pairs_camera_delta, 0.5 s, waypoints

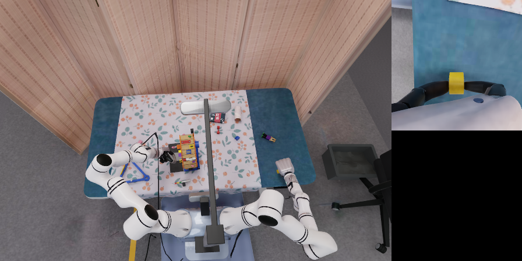R 494 237 1347, 3 46 89, -19 -87 46, 18, tips -7 99 117, -21 115 146, -26 82 95, -39 82 75, -56 86 66. L -114 178 1305, 90 41 17, -5 -28 96, 7, tips 12 97 108, 37 113 136, 39 81 90, 54 82 79, 65 87 60. Camera 1359, -2 -46 -89

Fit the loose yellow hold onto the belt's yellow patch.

R: rotation rx=+0.2 ry=+0.0 rz=+0.2 grip=-18 thumb thumb_x=+0 thumb_y=+0 thumb_z=+0 | L: position x=+2 y=-5 z=-28 rotation rx=-13.7 ry=+1.2 rz=-2.3 grip=-7 thumb thumb_x=+0 thumb_y=+0 thumb_z=+0 ring ring_x=+0 ring_y=+0 ring_z=+0
